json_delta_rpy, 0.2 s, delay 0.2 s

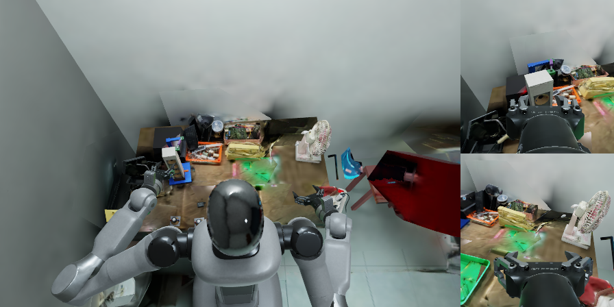R 302 -347 242, 79 21 -57, 25 -97 0, 102. L 448 302 315, 83 -16 -53, -23 -97 -7, 62. Camera -193 9 1502, 49 -1 -87, -6 -100 -2

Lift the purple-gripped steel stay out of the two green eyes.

{"left": {"position": {"x": 16.3, "y": -11.7, "z": 7.9}, "rotation": {"roll": 0.9, "pitch": 4.7, "yaw": -1.0}, "grip": 0.34}}
